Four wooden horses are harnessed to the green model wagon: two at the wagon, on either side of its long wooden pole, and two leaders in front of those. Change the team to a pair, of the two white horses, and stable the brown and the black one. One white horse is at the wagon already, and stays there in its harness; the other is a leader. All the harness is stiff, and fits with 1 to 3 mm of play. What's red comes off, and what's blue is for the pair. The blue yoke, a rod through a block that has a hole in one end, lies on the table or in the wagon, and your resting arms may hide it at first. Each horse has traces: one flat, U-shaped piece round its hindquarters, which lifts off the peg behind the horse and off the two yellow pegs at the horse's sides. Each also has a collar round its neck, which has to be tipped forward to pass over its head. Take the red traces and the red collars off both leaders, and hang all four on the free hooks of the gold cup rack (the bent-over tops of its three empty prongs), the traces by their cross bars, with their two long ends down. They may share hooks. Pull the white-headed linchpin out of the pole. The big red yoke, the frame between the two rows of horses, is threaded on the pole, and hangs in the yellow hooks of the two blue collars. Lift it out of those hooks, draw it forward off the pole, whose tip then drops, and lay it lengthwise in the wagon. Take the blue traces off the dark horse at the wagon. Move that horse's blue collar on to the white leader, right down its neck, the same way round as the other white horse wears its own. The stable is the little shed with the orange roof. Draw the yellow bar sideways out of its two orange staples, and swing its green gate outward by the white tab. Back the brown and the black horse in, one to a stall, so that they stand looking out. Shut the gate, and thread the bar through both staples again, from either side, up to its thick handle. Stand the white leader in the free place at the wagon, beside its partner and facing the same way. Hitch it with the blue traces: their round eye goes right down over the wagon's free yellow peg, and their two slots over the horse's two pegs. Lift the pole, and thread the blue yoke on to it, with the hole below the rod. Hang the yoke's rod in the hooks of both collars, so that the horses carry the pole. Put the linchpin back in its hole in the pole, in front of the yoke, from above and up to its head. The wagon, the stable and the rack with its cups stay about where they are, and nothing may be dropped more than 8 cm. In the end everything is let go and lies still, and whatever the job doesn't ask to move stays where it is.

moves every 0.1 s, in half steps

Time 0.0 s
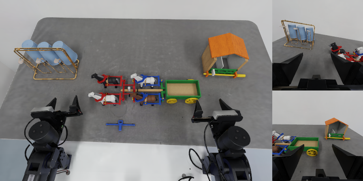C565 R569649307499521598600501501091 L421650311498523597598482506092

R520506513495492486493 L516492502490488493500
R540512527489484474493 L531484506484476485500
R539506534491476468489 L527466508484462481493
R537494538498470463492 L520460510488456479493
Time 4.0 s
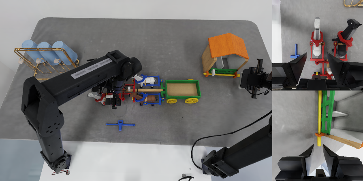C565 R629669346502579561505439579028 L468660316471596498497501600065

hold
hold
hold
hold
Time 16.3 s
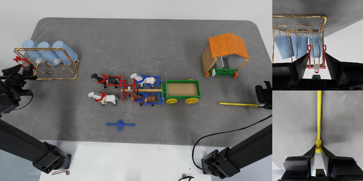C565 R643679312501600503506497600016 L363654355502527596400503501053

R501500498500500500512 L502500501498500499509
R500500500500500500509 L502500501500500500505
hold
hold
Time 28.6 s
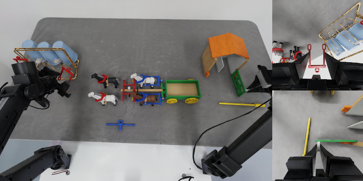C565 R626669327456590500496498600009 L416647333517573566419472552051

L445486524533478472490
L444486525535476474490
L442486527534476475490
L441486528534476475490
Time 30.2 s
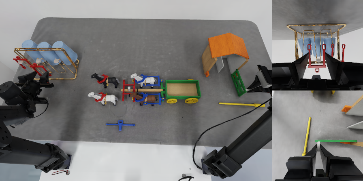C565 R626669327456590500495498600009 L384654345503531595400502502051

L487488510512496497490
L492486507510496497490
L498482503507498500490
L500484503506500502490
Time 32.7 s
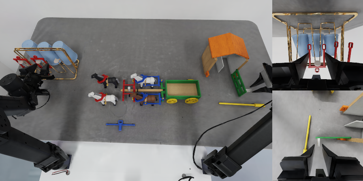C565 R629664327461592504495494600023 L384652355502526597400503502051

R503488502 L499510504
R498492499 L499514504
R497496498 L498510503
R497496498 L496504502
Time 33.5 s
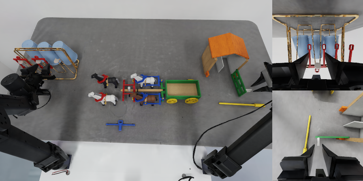C565 R629663327462592504494493600023 L384653356502526596400503502051

L497504500
L499502502499500502514
L500502500500500500509
L500502500498500499505
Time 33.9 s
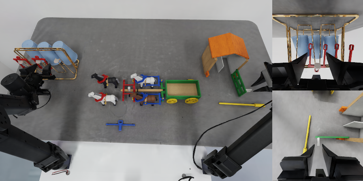C565 R629663327462592504494493600023 L384653356502526596400503502061

hold
hold
hold
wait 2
L501496488
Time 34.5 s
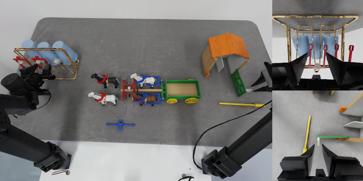C565 R629663327462592504494493600023 L384653355502527596400503501060

L500494477
L498496469
L501498468
L503500462
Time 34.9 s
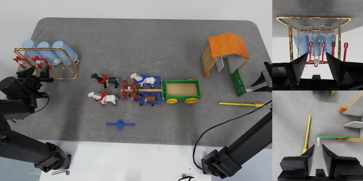C565 R629663327462592504494493600023 L383652350501527596400503500060

L504502458
L523496450492514507500
L542488444488526513500
L540494457489524512500
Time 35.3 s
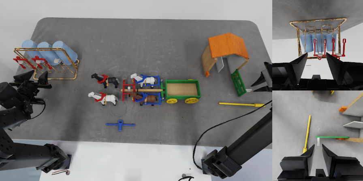C565 R629663327462592504494493600023 L387649342508530595400498508060

L546504459484526511500
L551500456481530516500
L559496452481534518500
L560500453480536517500
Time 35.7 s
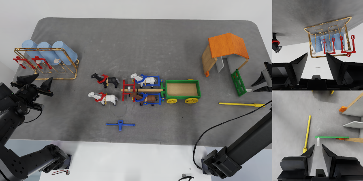C565 R629663327462592504494493600023 L396647334521541589404491527060

L561504456480536517495
L561502459480536517495
L560502460481536518500
L559502462481536518500
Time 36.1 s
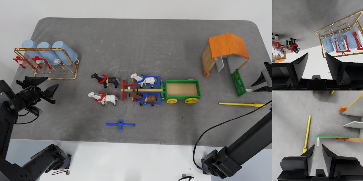C565 R629663327462592504494493600023 L407646327534554577414485548056

L559506465481536518500
L556506465481536518500
L554508468481536518500
L553508470482534521500
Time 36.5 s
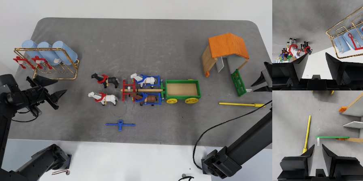C565 R629663327462592504494493600023 L417646322544566561429483569056

L552510471482534521495
L550510473483534520495
L550510477481534518500
L548512479481532518500
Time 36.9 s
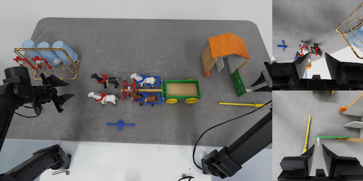C565 R629663327462592504494493600023 L428647318547577543449485584052

L547514480482532521500
L547514480482532521500
L546514485483532520500
L547518488481532518500
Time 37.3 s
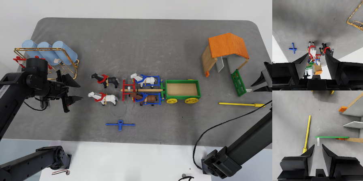C565 R629663327462592504494493600023 L438649316545586524470490595052

L542520491483530520500
L534518495485526516500
L525516496488522513500
L520514497490518510500
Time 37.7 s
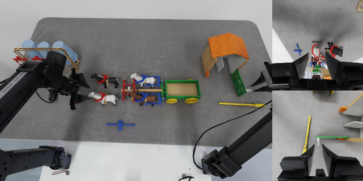C565 R629663327462592504494493600023 L445652316540591509486496599052

L515512496493514510500
L511510498493512510500
L508508499494510508500
L508510499494510508500
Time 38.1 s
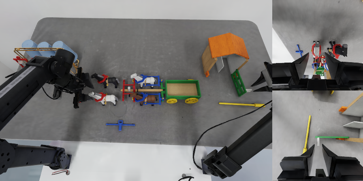C565 R629663327462592504494493600023 L448654316537593503494499600052

L510508497494510508500
L508508499492510507500
L502506497495506504500
L498504493
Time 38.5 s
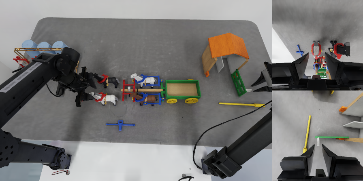C565 R629663327462592504494493600023 L450655317535594499498501600052

L498502493
L496502495
L496504495
L496504495
L496502495
L498502496
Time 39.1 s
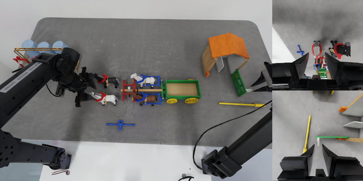C565 R629663327462592504494493600023 L450655316535594499499502600052

hold
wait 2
L504516501
L509526502
L509526504
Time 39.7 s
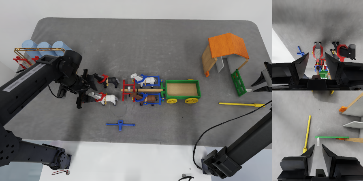C565 R629663327462592504494493600023 L450658316534594497500503600052

L508520506
L508518506
L509516504
L506514505
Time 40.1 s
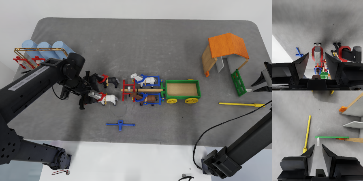C565 R629663327462592504494493600023 L452662316534594498500503600052

L505510504
L505508504
L505508504
L505508504
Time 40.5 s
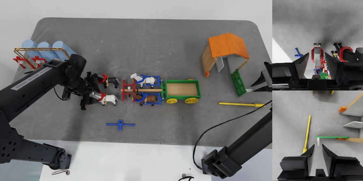C565 R629663327462592504494493600023 L452664316534594498500502600052

L505506504
L503502502
hold
hold
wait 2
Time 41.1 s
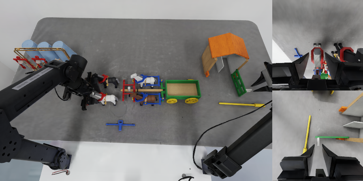C565 R629663327462592504494493600023 L453664316534594498499502600052

hold
L500500503500500500476
L499500502500500500476
L500500500500500500487
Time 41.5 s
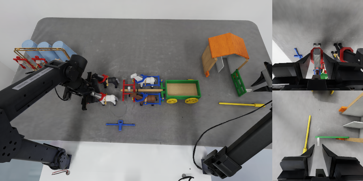C565 R629663327462592504494493600023 L453664316534594498499502600039

L500500500500500500489
L500500500500500500489
L500500500500500500489
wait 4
L494490501
L486480502
L482474501500500493490
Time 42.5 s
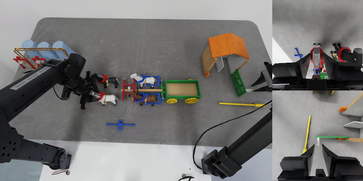C565 R629663327462592504494493600023 L451662317534594498498502600039

L481474498500502487490
L490480497500502477490
L494484498499504472490
L500486497500504467490
